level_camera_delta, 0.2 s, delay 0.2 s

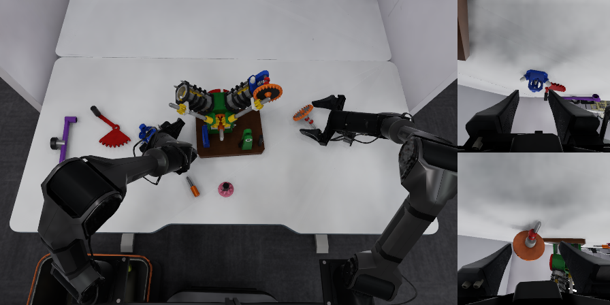R 264 804 454, -71 57 42, -44 12 -89, 93. L -201 784 376, -44 70 56, -67 16 -73, 55. Camera 849, 1 92 39, 100 -2 0

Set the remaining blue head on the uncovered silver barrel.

R501492498519467475501 L488483490510477466501
